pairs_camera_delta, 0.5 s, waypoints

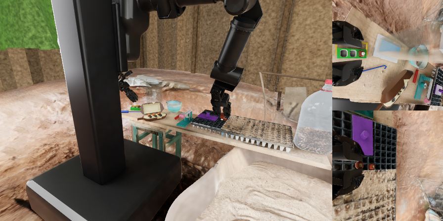R 320 18 999, 33 54 77, 85 18 -49, 19. L -235 -82 1367, 64 75 16, -14 32 -94, 31. Camera 447, 0 -95 -32

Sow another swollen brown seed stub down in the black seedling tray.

R: position x=+5 y=+0 z=-1 rotation rx=-0.1 ry=+0.4 rz=+0.1 grip=-19 | L: position x=-2 y=+0 z=+1 rotation rx=+0.3 ry=+0.0 rz=+0.4 grip=+1
